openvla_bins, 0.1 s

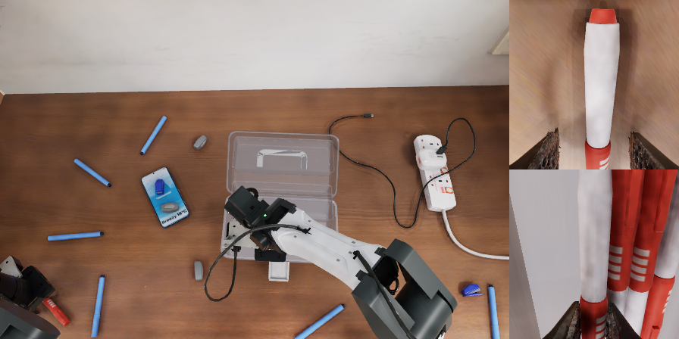R 39 168 862, 4 28 96, 5 -96 28, 14. L -474 294 824, 3 46 89, 64 -69 33, 43. Camera 878, -2 -45 -89

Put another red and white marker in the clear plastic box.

128 128 128 128 128 128 0 128 128 128 128 128 128 111
